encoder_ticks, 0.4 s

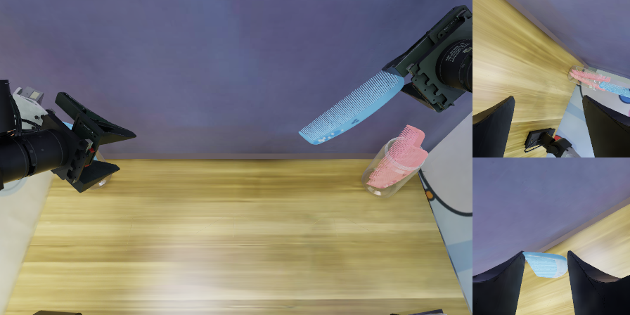R joints 8 81 106 -60 9 46, 360 -259 386, 82 -3 -57, -39 -75 -53, 45. L joints -4 62 69 -49 21 -58, 282 203 290, 67 -40 -62, 39 -52 76, 73. Camera 1 3 717, 53 0 -85, 0 -100 0
2140,2968,3251,1369,2145,2569,45,2007,2759,2838,1496,2286,1391,73

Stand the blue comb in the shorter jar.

2219,2869,3057,1489,2121,2771,34,1905,2686,2705,1653,2230,1144,68
